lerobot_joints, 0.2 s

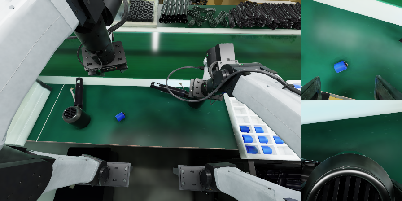R joints 6 79 55 -43 5 11, 313 -184 107, 39 -5 -92, -11 -99 1, 73. L joints -15 90 99 -87 -9 -30, 298 147 245, 25 9 -96, 28 -96 -2, 57. Camera 38 9 549, 46 3 -89, 4 -100 -1
{"right_j1.pos": 5.7, "right_j2.pos": 79.2, "right_j3.pos": 55.4, "right_j4.pos": -43.4, "right_j5.pos": 4.9, "right_j6.pos": 10.6, "right_grip.pos": 74, "left_j1.pos": -14.7, "left_j2.pos": 89.5, "left_j3.pos": 99.3, "left_j4.pos": -87.1, "left_j5.pos": -8.6, "left_j6.pos": -29.9, "left_grip.pos": 58}

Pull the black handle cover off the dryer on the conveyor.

{"right_j1.pos": 7.6, "right_j2.pos": 79.6, "right_j3.pos": 55.8, "right_j4.pos": -41.0, "right_j5.pos": 7.7, "right_j6.pos": 16.5, "right_grip.pos": 32, "left_j1.pos": -19.1, "left_j2.pos": 96.0, "left_j3.pos": 104.0, "left_j4.pos": -89.0, "left_j5.pos": -9.9, "left_j6.pos": -45.2, "left_grip.pos": 57}
